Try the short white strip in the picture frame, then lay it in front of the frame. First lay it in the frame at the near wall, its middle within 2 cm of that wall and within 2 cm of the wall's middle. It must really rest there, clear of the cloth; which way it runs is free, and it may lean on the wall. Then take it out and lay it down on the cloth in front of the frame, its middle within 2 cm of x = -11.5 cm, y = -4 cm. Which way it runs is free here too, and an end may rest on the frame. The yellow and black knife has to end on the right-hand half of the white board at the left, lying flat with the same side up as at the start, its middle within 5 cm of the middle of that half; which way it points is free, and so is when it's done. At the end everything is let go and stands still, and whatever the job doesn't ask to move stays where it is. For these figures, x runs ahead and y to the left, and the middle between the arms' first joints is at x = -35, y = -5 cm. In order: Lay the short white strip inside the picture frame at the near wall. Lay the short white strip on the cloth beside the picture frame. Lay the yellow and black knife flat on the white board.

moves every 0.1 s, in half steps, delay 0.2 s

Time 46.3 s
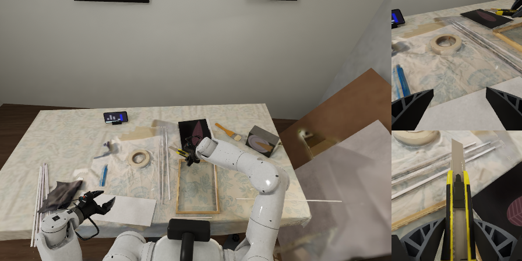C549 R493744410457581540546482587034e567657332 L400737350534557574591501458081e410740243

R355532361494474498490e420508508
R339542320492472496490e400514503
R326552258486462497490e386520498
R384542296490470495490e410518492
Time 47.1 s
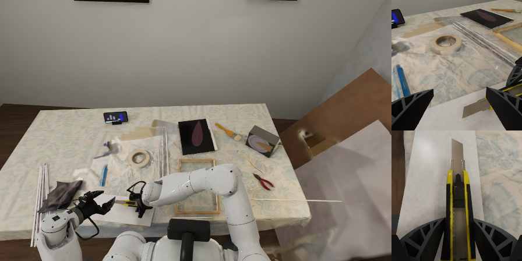C549 R433759344451586512510492599034e532661334 L400737350534557574591501458081e410740243

hold
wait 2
R500502498
R500506498
R500508500
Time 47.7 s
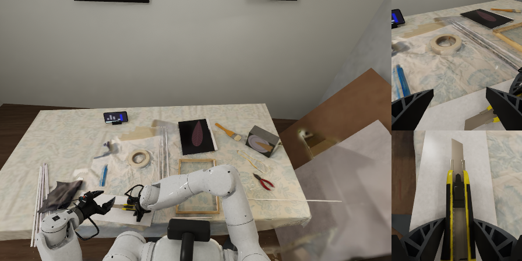C549 R432759341450586511509492599034e530662334 L400737350534557574591501458081e410740243

R502510500e507522512
R502508502e509526516
R500506500
R500504502
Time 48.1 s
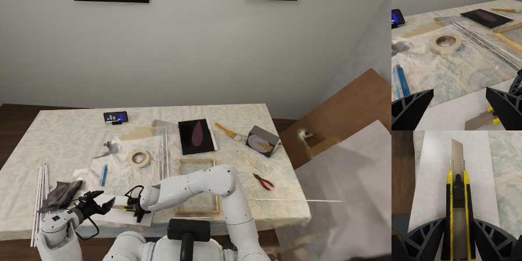C549 R432761341451586511509492599034e531664335 L400737350534557574591501458081e410740243

R500506502
R500508502e506522510
R500508502e509526512
R500504502
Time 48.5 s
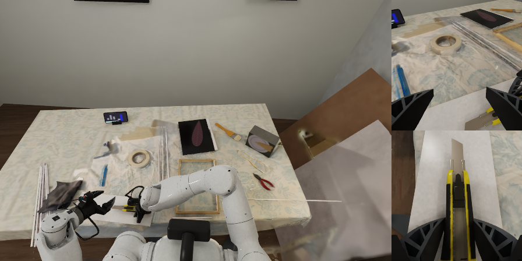C549 R432762341451586511509492599034e531666336 L400737350534557574591501458081e410740243

R500502504
hold
R500500504
R500500504
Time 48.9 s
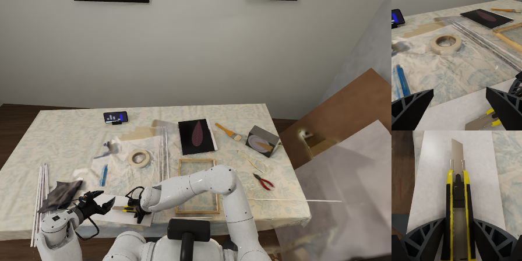C549 R432763340450586511509493599034e532669337 L400737350534557574591501458081e410740243

hold
hold
R502500502500500498516
R502500500500500500516
R500500498500500500513
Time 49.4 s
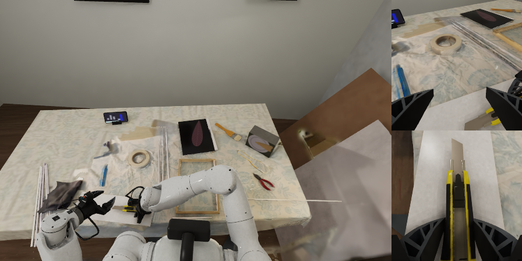C549 R432763341451586511509492599035e532669337 L400737350534557574591501458081e410740243

hold
hold
hold
hold
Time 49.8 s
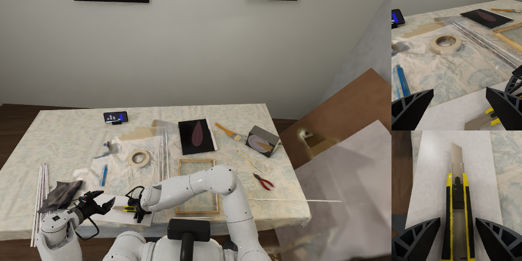C549 R432763341451586511509492599049e533669337 L400737350534557574591501458081e410740243

R500476500
R500452500
R532430496
R568420493
R548450498
R514484499
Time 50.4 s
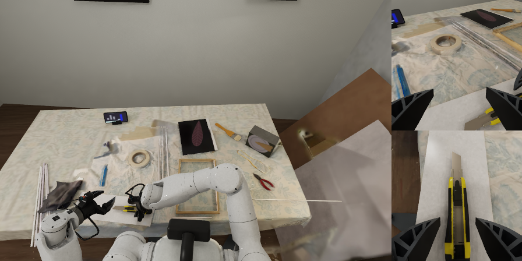C549 R437753340451587511509492599049e537664336 L400737350534557574591501458081e410740243

R502500496
hold
hold
hold
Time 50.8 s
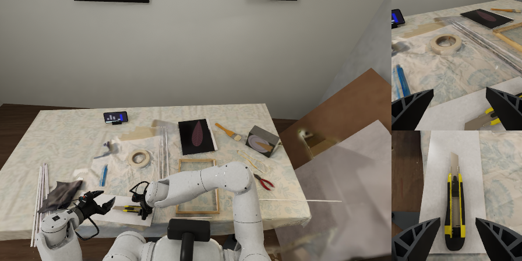C549 R440749340451586511509492599049e543660335 L400737350534557574591501458081e410740243

hold
hold
hold
hold
